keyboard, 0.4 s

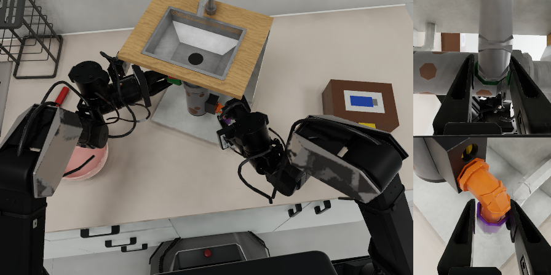R 50 690 370, -38 46 80, 90 -2 44, 28. L -80 594 423, 90 4 43, 3 -100 3, 25. Camera 763, 0 91 42, 100 0 0

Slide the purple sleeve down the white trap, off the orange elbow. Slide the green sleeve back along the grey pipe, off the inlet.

R> f16 x10 L> a4 w2 x9
